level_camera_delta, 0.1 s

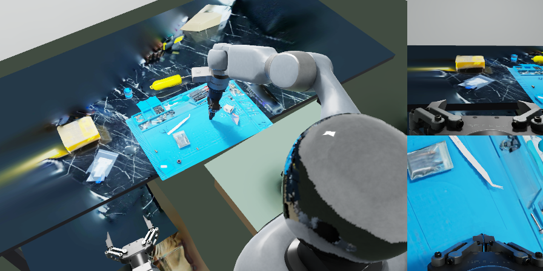R 29 1115 888, -11 99 -1, -12 0 99, 2. L -216 1015 428, -42 28 86, 90 -2 44, 103. Camera 1128, 0 81 59, 100 0 0

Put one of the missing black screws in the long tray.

R500498498500500500499
